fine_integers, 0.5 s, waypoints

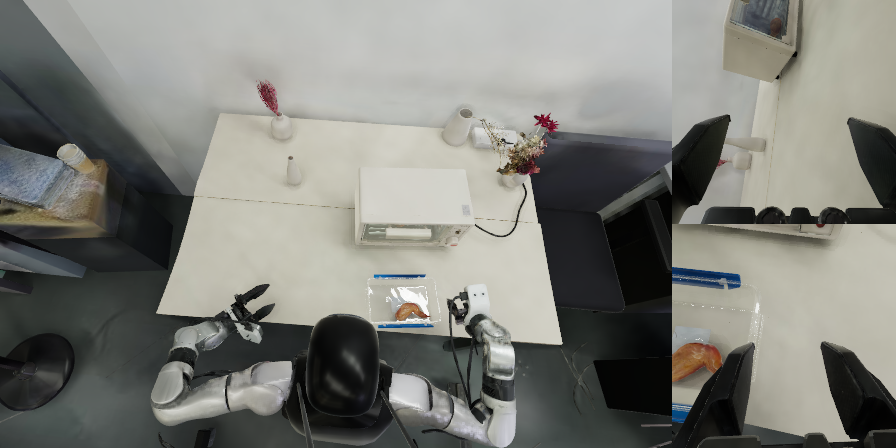R 231 -299 108, 66 18 -73, 24 -97 -2, 42. L 193 200 103, 68 -71 -21, -38 -9 -92, 79. Camera 25 21 980, 42 2 -91, 9 -100 2
23093,-29928,10758,-28103,-3306,-11008,4212,19300,20007,10308,-11932,19222,-17849,7946

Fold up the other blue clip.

23229,-30164,10976,-28098,-3232,-11167,4234,19324,19993,10328,-11916,19219,-17852,7954
